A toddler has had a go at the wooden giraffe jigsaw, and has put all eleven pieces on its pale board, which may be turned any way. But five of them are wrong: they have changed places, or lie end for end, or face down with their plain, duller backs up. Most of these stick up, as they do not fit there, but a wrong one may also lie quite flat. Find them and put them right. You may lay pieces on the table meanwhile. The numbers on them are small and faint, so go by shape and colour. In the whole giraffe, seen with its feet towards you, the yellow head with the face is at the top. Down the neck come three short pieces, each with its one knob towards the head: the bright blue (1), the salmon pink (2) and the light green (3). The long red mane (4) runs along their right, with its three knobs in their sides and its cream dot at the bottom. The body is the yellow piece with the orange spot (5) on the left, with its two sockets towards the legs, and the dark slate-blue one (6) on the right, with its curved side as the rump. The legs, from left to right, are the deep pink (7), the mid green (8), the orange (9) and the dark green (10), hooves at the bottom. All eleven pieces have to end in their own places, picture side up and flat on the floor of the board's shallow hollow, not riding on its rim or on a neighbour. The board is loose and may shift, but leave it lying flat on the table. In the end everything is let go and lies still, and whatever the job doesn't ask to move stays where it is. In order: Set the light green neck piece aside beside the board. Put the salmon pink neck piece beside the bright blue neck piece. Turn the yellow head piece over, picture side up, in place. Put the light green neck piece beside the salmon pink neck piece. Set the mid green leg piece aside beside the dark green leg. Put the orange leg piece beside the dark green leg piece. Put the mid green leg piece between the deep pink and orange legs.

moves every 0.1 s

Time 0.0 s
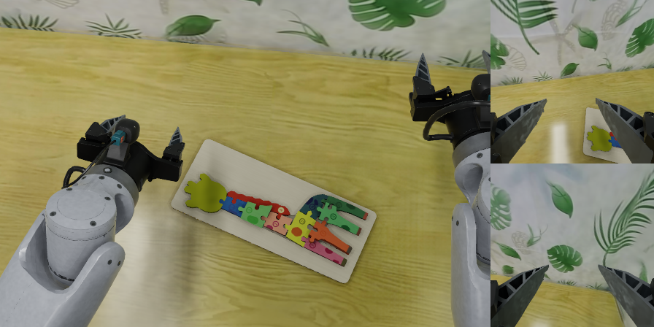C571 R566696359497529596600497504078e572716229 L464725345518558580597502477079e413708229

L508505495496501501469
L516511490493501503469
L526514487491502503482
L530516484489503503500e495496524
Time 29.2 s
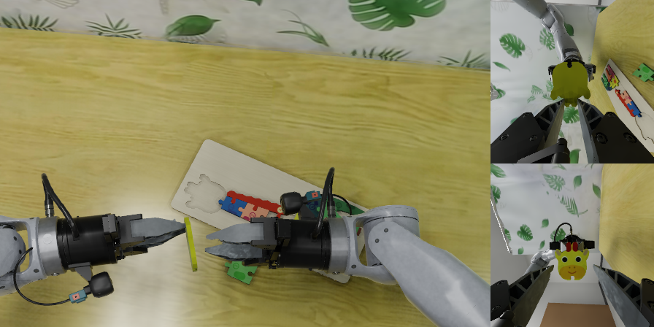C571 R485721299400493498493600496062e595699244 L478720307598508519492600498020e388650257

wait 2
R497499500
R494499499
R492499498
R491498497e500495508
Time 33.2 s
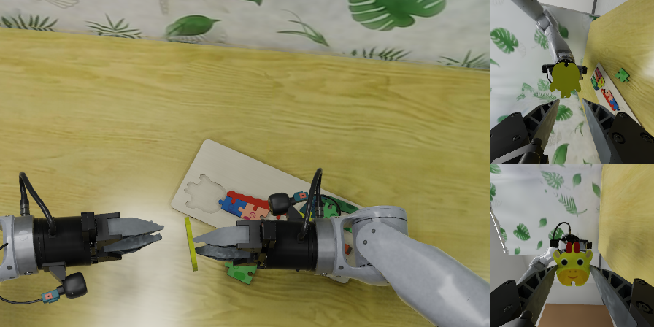C571 R480721299400496498496600498050e595696248 L468723305596521517481597487037e385650247

R499506508509500491490e504488511 L475504503489496511500
R500509510512500488490 L478504504489496511500
R500509512513500487490 L481503505489496512500
R499510511512499486490 L482503505489495512500
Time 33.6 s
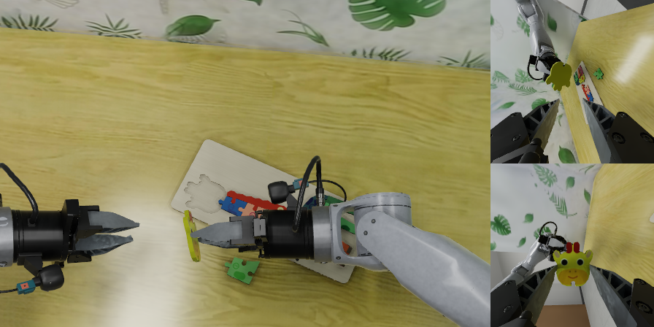C571 R480726303401514498514598513050e596692252 L459726306589542517464588468037e383654234

R499509512512498486490 L483503504489495512500
R499509512513498487490 L483505503488495512500
R498509512513497487490 L484506502489494512500
R497509510512496487490 L484508502489494513500
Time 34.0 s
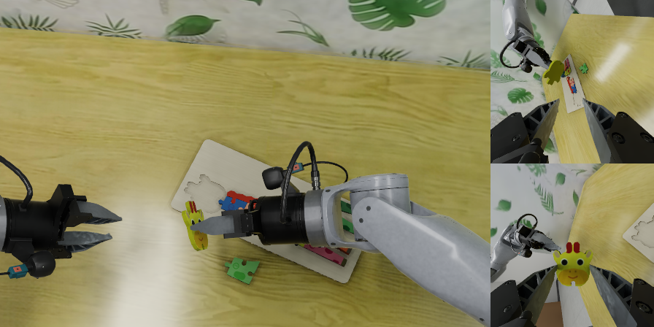C571 R481731308406535500534589530050e596689256 L452729308578561515453573450037e382655230

R497508511512495487490 L485507502489494513500e500494504
R497509510512495487490 L486507502489494513500
R497509511511495486490 L486509501489493513500
R497510511511494486490 L486509501490492513500
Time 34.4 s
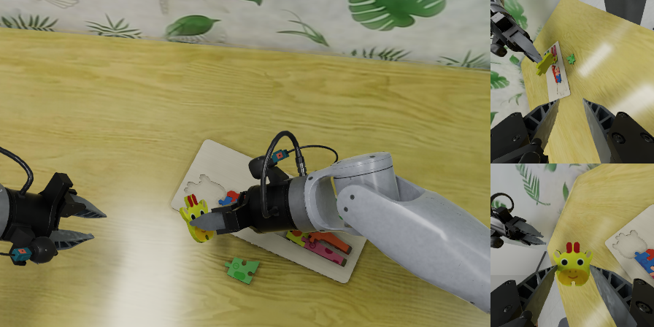C571 R481736313416554501549574546050e593686262 L445733309562578513447553434037e383653233

R496509512511493487490 L487508502491492513500
R497511511510493486490 L487507502491492514500
R496510511510493486490e485484522 L488506503491492514500
R496510511510493486490e484481523 L489506504492492513500
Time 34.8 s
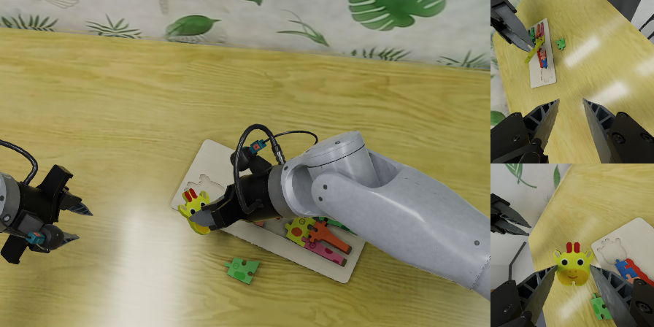C571 R481742317429571502557556560050e588681269 L438736311543590508448532421037e383651238

R497510513510492486490 L488507503493492513500
R497511512509491486490 L487507503493491514500
R497512512509491486490 L488507503494491514500
R496511512508491486490e473479521 L489507504494491514500
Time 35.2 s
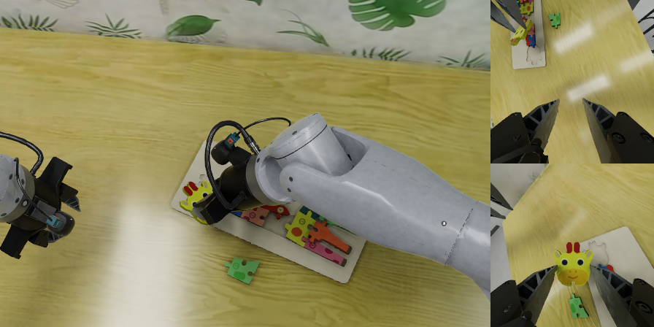C571 R482748322445584503559536572050e580676277 L433739312522597505455515412037e384649245

R496512511507490485490e470475522 L488508503494491515500
R497511513508489485490 L487510501495491515500
R496512512507489485490 L489509500496493512500
R496514511506490485490 L492507499496494509500
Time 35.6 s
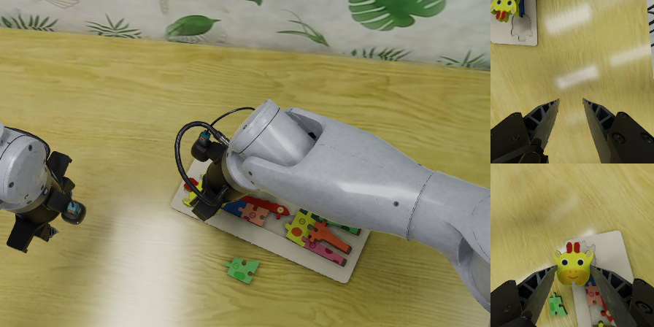C571 R482754327465594505554516583050e568668284 L428742314503600501466502406037e387647254

R495514510506490486490e459479512 L496504499498497505500
R495514508504491488490e460478510 L499503498e500504501
R497509509504493490490 L499502498
R497507507503495494490 L500501498
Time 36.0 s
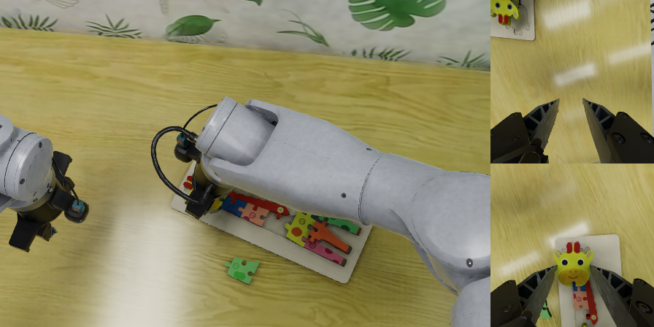C571 R482759330479598506547504588050e555663288 L427743314500600500467500406037e388647255

R497508503501496496490
R498508502501497497490e482490501
R498507501501498497490e482489501
R500504503502497496490
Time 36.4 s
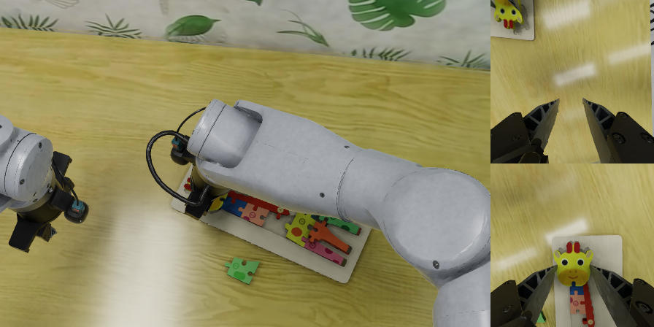C571 R482762331484598506544502590050e549661288 L427743314500600500467500406037e388647255

R498504502
R497504500
R498504499e492495500
R498504498e492493500
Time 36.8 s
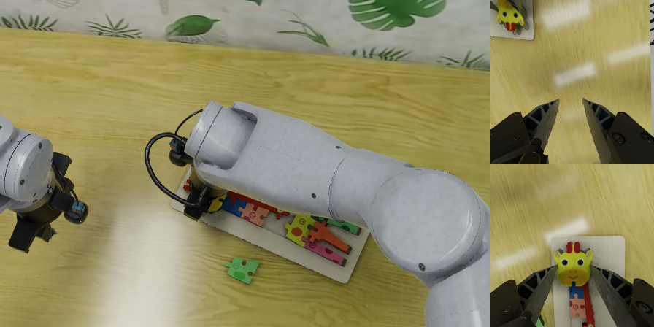C571 R482764331484599506543501590050e546660288 L427743313500600500467500406037e388647255

hold
hold
R498499499
R498499499
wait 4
R500503500
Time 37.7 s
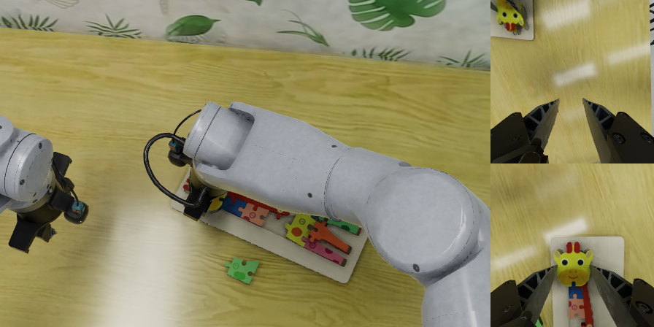C571 R481764331484599507543501590050e545659288 L427743313500600500467500406037e388647255

R499506501
R500508500
R500507499
R501504499
